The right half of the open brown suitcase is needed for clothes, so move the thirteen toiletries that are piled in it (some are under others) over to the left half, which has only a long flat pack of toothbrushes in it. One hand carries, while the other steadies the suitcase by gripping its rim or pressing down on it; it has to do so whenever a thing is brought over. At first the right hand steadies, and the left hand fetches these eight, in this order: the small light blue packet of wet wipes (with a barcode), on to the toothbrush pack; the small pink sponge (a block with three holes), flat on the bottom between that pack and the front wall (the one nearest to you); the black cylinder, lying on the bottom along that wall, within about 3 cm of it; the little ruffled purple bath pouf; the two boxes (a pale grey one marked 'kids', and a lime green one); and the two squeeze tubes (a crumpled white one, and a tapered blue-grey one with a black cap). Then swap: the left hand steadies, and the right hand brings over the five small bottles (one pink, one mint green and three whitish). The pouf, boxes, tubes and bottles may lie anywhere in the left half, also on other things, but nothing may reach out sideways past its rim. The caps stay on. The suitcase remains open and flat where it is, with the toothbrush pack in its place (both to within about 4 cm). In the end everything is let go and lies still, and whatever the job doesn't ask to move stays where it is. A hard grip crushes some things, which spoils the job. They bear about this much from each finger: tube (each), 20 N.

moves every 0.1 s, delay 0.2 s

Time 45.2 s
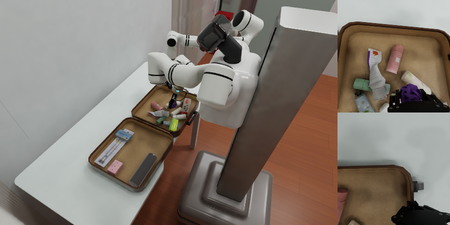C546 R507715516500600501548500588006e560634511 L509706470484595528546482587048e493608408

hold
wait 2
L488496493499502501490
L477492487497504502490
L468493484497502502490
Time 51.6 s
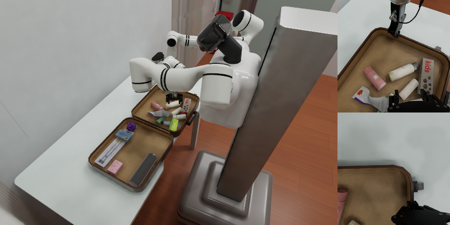C546 R507715516500600501548500588006e560634511 L513698465502592538600499499052e481605392

L519502509501507500500
L522503510501507500500
L514502506501504500500
L512503505501505500495
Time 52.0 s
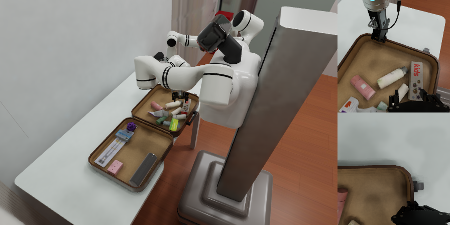C546 R507715516500600501548500588006e560634511 L520699468505592539600499490052e483606397

L510504504501506500495
L510504504500506500500
L508504503500505500500
L508504504501504500500e504506502
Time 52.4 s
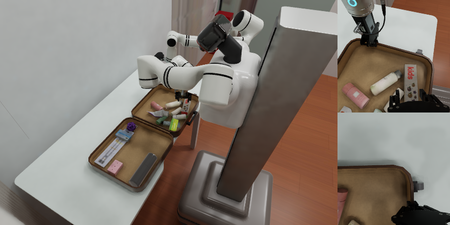C546 R507715516500600501548500588006e560634511 L525700470507592539598500483048e485607399

L508504503501504500500
L508503503500504500500
L506502503
L504501502
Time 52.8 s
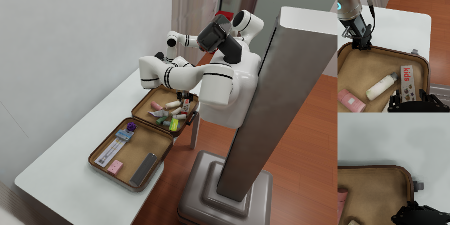C546 R507715516500600501548500588006e560634511 L527702471509592539597501476048e486608401

L502501501
hold
hold
hold
